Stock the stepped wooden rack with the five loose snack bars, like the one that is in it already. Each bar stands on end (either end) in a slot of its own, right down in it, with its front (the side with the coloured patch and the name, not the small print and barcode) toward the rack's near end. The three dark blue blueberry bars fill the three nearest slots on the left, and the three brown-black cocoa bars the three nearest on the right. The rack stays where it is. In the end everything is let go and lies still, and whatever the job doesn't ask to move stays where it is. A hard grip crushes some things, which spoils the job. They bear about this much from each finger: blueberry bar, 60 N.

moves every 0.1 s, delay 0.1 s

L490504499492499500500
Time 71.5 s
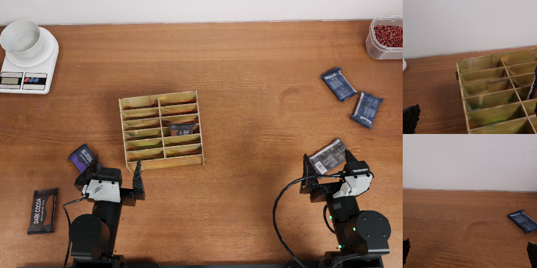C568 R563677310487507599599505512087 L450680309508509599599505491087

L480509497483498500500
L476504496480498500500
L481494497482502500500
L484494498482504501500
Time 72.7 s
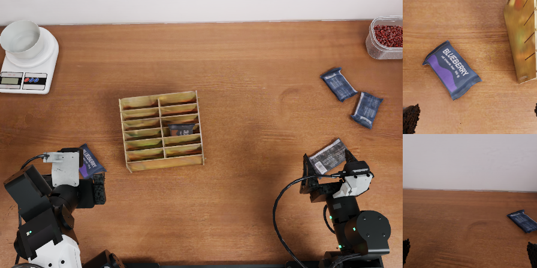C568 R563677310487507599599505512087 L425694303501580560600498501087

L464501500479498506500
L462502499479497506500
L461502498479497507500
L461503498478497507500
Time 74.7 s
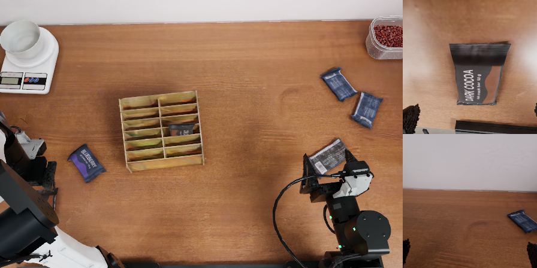C568 R563677310487507599599505512087 L392708296495596471600507506087

L498510493
L497507494
L497505495
L497504496
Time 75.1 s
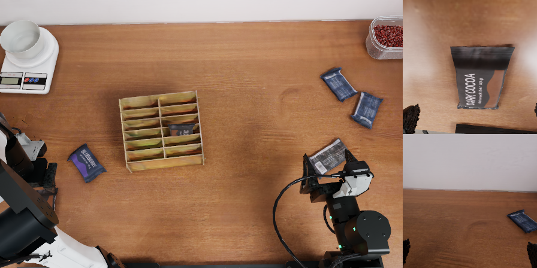C568 R563677310487507599599505512087 L392709296494595471599508507087

L497504497
L497504497
L498504497
L499503498
L500502499
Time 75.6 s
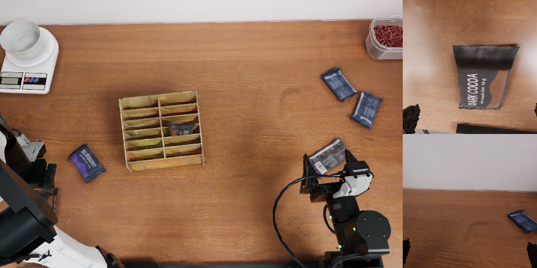C568 R563677310487507599599505512087 L391710295494595470599508507087

hold
hold
hold
L502510497498500497500
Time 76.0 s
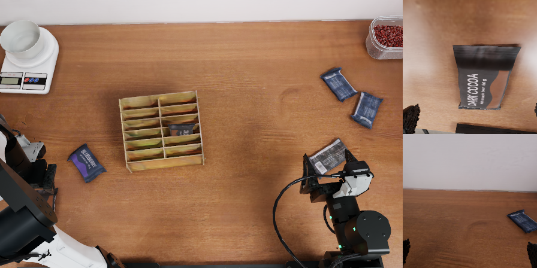C568 R563677310487507599599505512087 L391710295494595469599509508087

L504521495496501494500
L505525493495501493491
L506523493495502493491
L504517495497502494495
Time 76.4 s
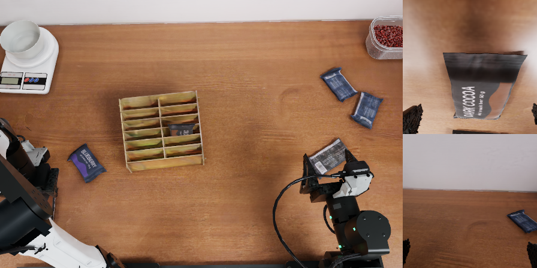C568 R563677310487507599599505512087 L392718293499593464600504508079

L503515495498502495500
L503514495499502496500
L503514495499502496500
L503509497500502496500
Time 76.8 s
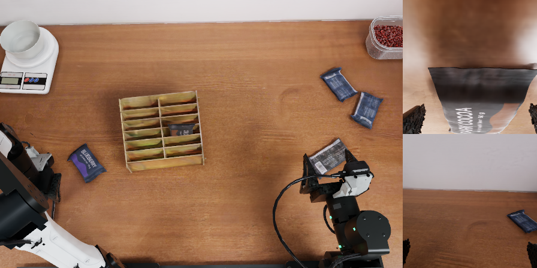C568 R563677310487507599599505512087 L392723291502592461600501508078

L503505499500502497500
L503505498500502497500
L503505498
L503505498
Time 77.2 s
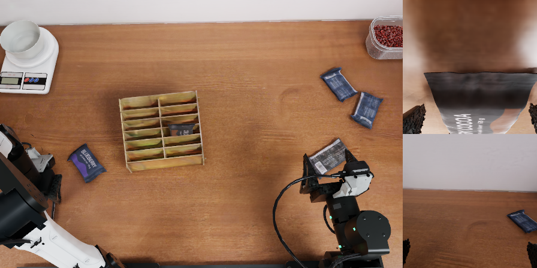C568 R563677310487507599599505512087 L392723291502592462600501507078

L503505498
L503505498499500498462
L503505498499500498462
L501505499500501498482
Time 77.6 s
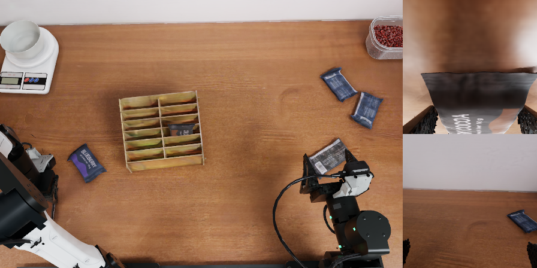C568 R563677310487507599599505512087 L393723291503592462600500506054

L501505499500501498490
L501505499500500498490
L501505499500500499490
L501498499
L502491499
L500471503505500505490
L498452509511500511490
L498453509511500511490
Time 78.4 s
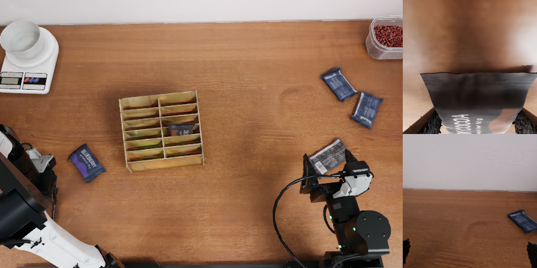C568 R563677310487507599599505512087 L393720290501593463600501507050

L497464509509500509490
L500481504504501505490
L501488503502501503490
L501488503502501503490
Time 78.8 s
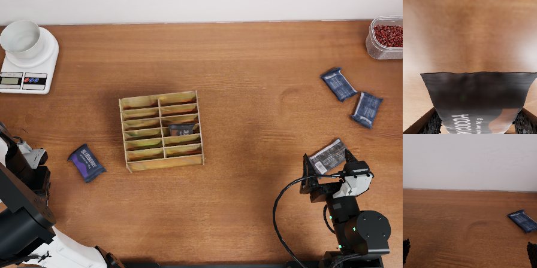C568 R563677310487507599599505512087 L392714292496595469599507508050

L501487503502501503490
L501488503502501502490
L499490503502501502490
L499495503
L499497502
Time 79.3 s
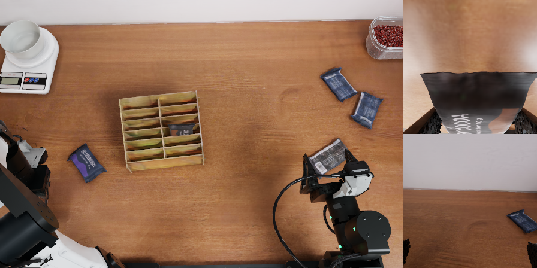C568 R563677310487507599599505512087 L392712292494595470599508507050

L499498502
L498498502
L498498502
L498499502
L498499502
L498499502
L499499501
hold
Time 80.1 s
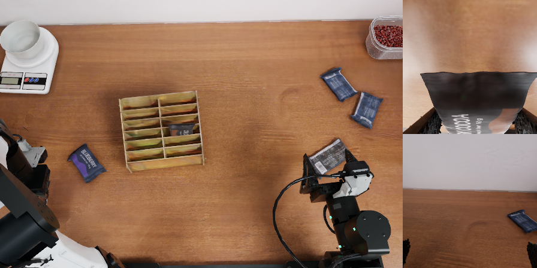C568 R563677310487507599599505512087 L392711292494595470599509507050

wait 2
R505502508494499498500 L513494505506500500490
R511504516489497495500 L525488510512500501490
R511503518487495494500 L533487511514500500490
R506490519490491493500 L540490511515499497490
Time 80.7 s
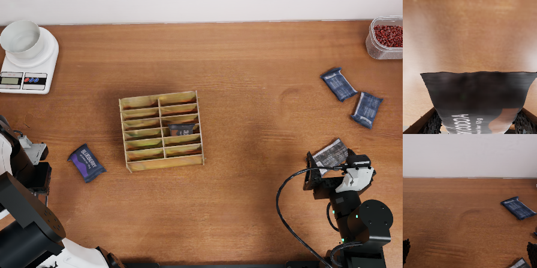C568 R568684314491523597600505508087 L396705295488597480599513505050

R504484521492489492500 L543494510515498495490
R505483522493490491500 L542496509514498495490
R507485523492490491500 L542494510515498495490
R509487525491491490500 L543494510516498495490
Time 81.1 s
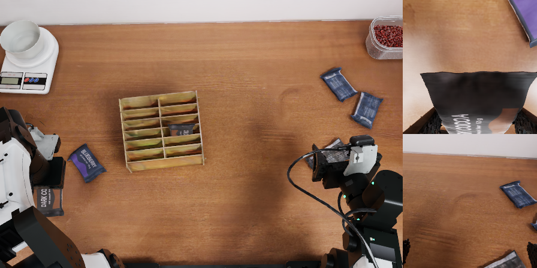C568 R571684319486539591599502514087 L407700299487599497599513506050

R510489525492492491500 L541496509514498495490
R512490528492492490500 L541495509514497494490
R514491530491492490500 L542496510514497494490
R514490530492492490500 L539497508513497494490
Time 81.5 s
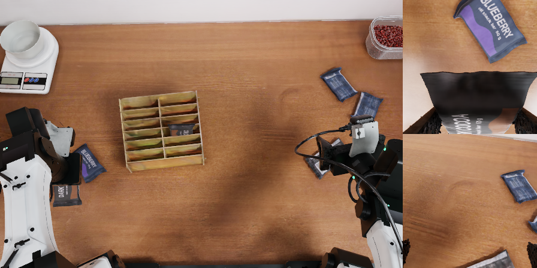C568 R575687327483556581598499521087 L419694304486598517599512507050

R515493533492493490500 L540496508513497495490
R516493537492493490500 L540496509513497495490
R517494537492494490500 L537497508512497495490
R518498538491494489500 L534497507512496495490
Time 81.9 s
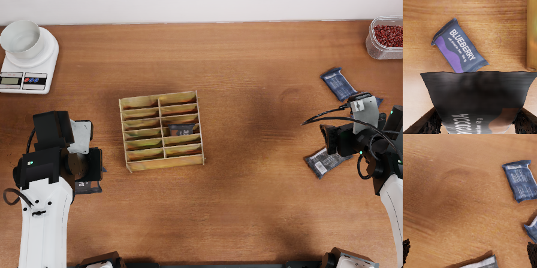C568 R579690336481569570596498528087 L431689309488593536599510507050

R519499541491494489500 L535498507511496496490
R519500543491495489500 L533498506511496497490
R518502543491495489500 L529498506510495498490
R516503544491494489500 L526499506510494499490
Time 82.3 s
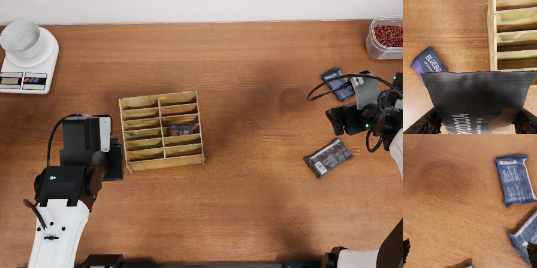C568 R585693347484581557595496532087 L444683313492585552600506506050

R516505546491494489500 L526499507511494499490
R512501535495495491500 L516504504506494500490
R511502535494495492500 L514503504506494500490
R512503538492495492500 L517501507508494501490
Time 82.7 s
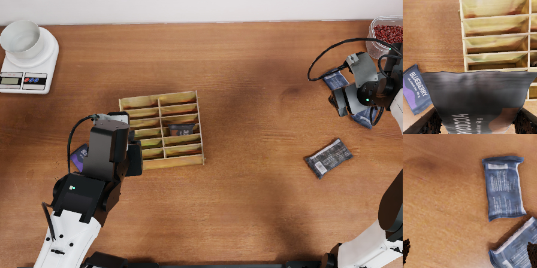C568 R589697357487588545593495537087 L453679316492578562600504508050

R514506547491495491500 L524499508511496501490
R511507535494496492500 L515503505507495501490
R511507535495495492500 L514503505507494502490
R512507537492495492500 L518500508510494502490
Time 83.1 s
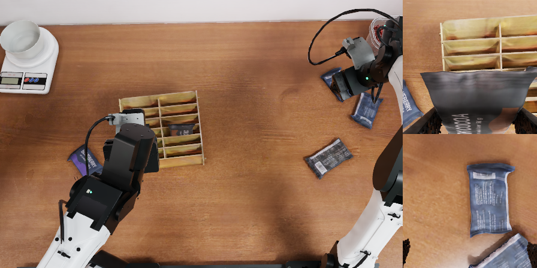C568 R592700367490594533591495541087 L462675319493568573600502508050

R514511545491494491500 L524499511511495502490
R510516534495495493500 L525501511511495504490
R507515523499496494500 L526500512512495504490
R504508511500497495500 L522500511512495504490
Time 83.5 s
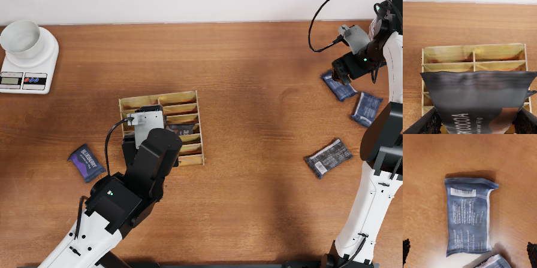C568 R596706377493597523589495545087 L474669323495554584600499507050

R503506508501498496500 L520504512512494505490
R501510505501498497500 L520508511511494506490
R500512504 L515515508507495507490
R499512501 L505524505503495507490
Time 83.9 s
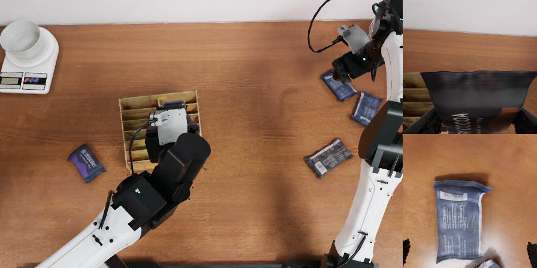C568 R597708379496597524589493545087 L484665327494540592600496509050

R498506501 L498529504501496507490
R499504503 L496533502498497507490
R499504503 L496534500496499507490
R498504503 L497531500496499506490
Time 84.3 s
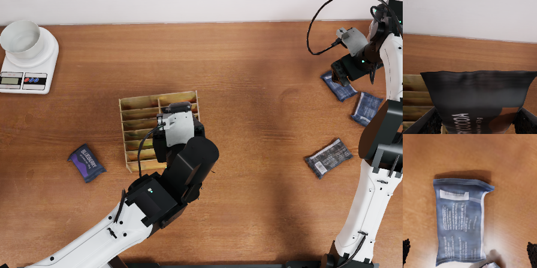C568 R597708378496597524589493545087 L484668328491537593599497511050

R498504502 L498526500497499506490
R498504501 L497526500497499506490
R498503500 L497526500497500505490
R499502501 L497528500496500506490
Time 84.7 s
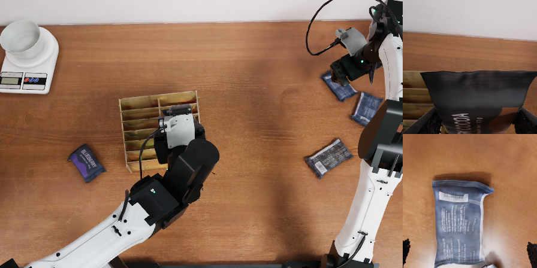C568 R597709379496597524588492547087 L484671329490536593599496512050

R500502500 L497529500496500506490
R500502500 L497526500496500506490
R500502500 L497523499496500505490
R500502500 L498520499496500505490
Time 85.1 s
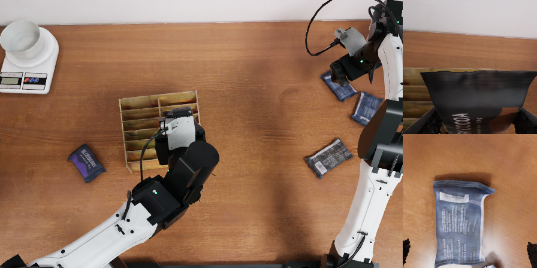C568 R597709379496597524588492547087 L484673329490536593599497511050

R500502500 L498520499496500505490
L498520499496500505490
L497520499496500505490
L498516499497500504490
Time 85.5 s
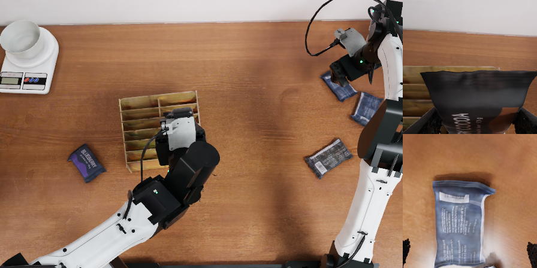C568 R597709379496597524588492547087 L484676328490538592599500511050

L499508500
L500503500
hold
hold
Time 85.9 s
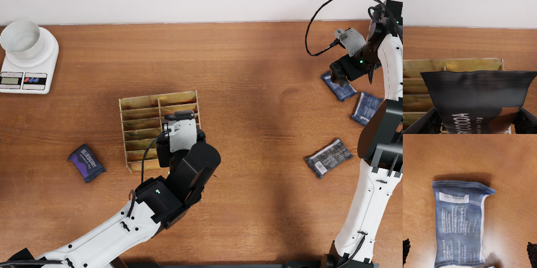C568 R597709379496597524588492547087 L484678328489539592599502511050

hold
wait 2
R501510493497500501500 L500504500499500501490
R502520486494501502500 L500508500
R503526483492501502491 L500511501498500502490
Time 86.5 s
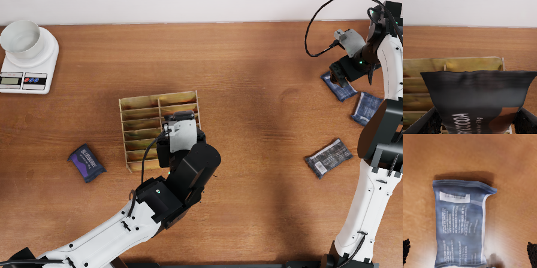C568 R596712377496598521588494547087 L484679328489539591599502511050

R505525485492501502491 L500512501497500503490
R505522492494501501500 L501512501497500503490
R504520495495501501500 L501512501497500503490
R504518498496501501500 L501513501497500503490
